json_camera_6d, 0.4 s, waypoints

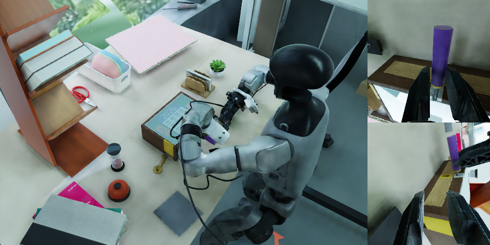R 144 -19 1267, -60 79 -12, -47 -47 -75, 26. L 71 46 1204, 9 43 90, -61 74 -29, 16. Camera 1012, 0 -65 -76
{"right": {"position": [0.144, -0.019, 1.267], "rotation": [0.648, 0.391, -0.653, -0.473, -0.465, -0.748], "gripper": 0.026}, "left": {"position": [0.071, 0.046, 1.204], "rotation": [0.784, 0.525, -0.332, -0.614, 0.736, -0.285], "gripper": 0.016}}

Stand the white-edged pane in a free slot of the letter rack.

{"right": {"position": [0.138, -0.057, 1.249], "rotation": [0.545, 0.426, -0.722, -0.416, -0.610, -0.674], "gripper": 0.026}, "left": {"position": [0.071, 0.050, 1.211], "rotation": [0.757, 0.633, -0.165, -0.652, 0.710, -0.267], "gripper": 0.000}}
